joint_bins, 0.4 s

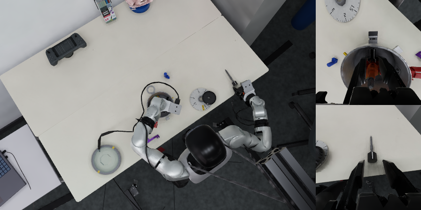R joints 32 -37 -40 -10 38 27 28, 166 -384 29, 80 -9 -59, -11 -99 0, 39. L joints -94 36 -86 9 -15 7 -66, 276 -10 74, -9 -25 -96, -64 76 -14, 25. Camera 76 163 1440, 17 -10 -98, -56 -83 -1

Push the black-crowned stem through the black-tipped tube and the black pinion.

117 126 135 138 123 126 126 124 128 128 128 128 128 128 128 43
